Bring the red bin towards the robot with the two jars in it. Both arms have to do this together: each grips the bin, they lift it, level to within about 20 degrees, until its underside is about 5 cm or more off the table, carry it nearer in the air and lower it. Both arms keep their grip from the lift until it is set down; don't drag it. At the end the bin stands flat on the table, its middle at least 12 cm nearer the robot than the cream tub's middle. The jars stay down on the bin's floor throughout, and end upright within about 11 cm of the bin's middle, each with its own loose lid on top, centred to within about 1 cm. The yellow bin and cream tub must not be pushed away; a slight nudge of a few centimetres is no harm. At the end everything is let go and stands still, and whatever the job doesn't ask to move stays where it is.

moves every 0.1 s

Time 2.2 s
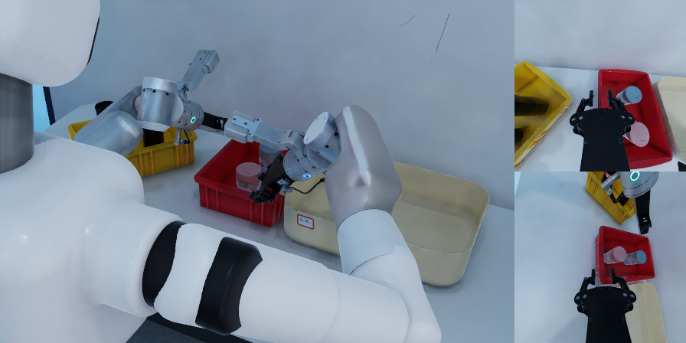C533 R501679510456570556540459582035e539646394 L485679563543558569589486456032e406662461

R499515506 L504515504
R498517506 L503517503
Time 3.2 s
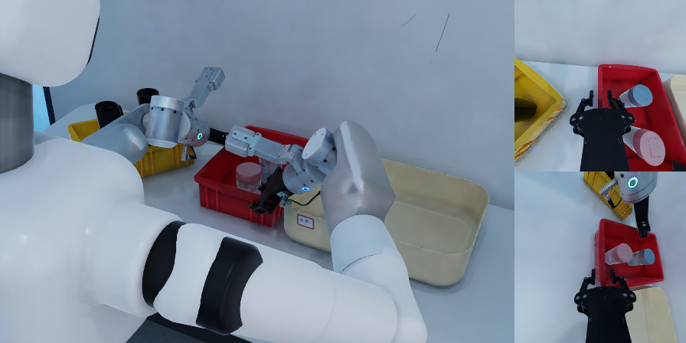C533 R501689514456570556540459582035e536648397 L488689565544559568589485456032e404661464

R499504501500500500464 L500503500501500500469e493498505
R499502500500500500465 L497500502501500501469
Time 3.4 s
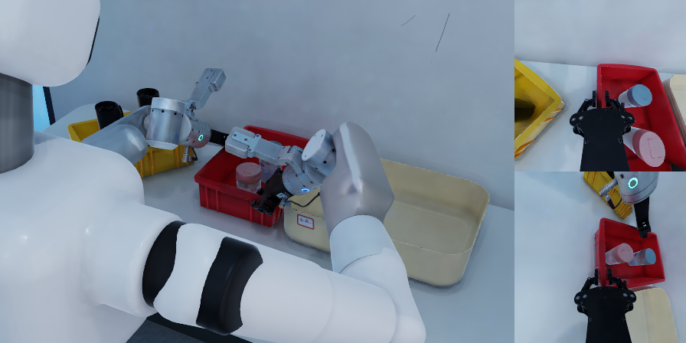C533 R501689514456570556540459582019e535648397 L488689565543558569589485456015e403660464

R500501500500500500478 L498501501500500500482
R500500500500500500484 L500501500500500500490
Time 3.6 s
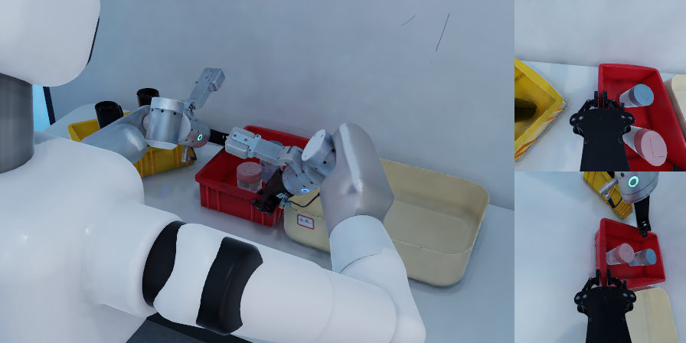C533 R501689514456570556540459582016e535648397 L488689565543558569589486456012e403660465

R500500500500500500484 L500500500500500500490
R499500500500500500484 L500500500500500500490
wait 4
R499495500 L499495501
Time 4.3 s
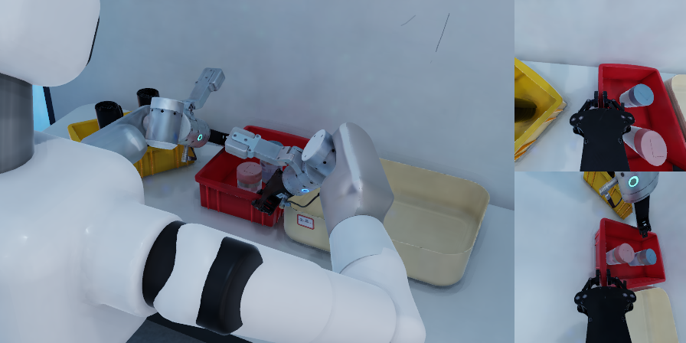C533 R501689514456570556540459582016e535648397 L488689565543558569589486456012e403660465

R497489501 L498490501
R497479501 L498478501
